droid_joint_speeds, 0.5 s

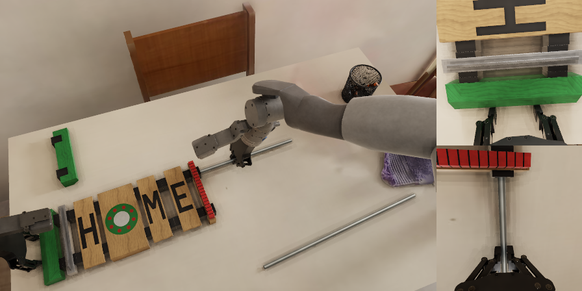R joints 87 32 -118 -70 34 23 43, 527 -170 21, 17 18 -97, 98 3 18, 9. L joints -78 60 102 -72 -20 8 -63, 456 353 18, 4 -25 -97, -100 -3 -3, 55. Camera 121 20 811, 50 -18 -85, -33 -94 0

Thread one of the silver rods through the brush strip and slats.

[-0.02, -0.11, 0.04, 0.01, 0.04, 0.10, -0.03, 1.00, 0.00, 0.00, 0.00, 0.00, 0.00, 0.00, 0.00, 0.23]
